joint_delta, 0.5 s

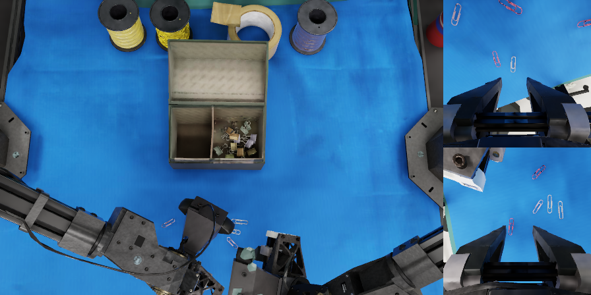R joints 38 21 15 -35 43 71, -212 -56 53, 15 46 -88, 98 -19 7, 33. L joints -26 26 1 -9 60 -85, -229 70 53, -13 2 -99, -46 -89 4, 34. Camera -159 11 781, 23 -2 -97, 1 -100 2

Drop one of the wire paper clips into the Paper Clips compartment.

R509522489489497594501 L504526483486513461499
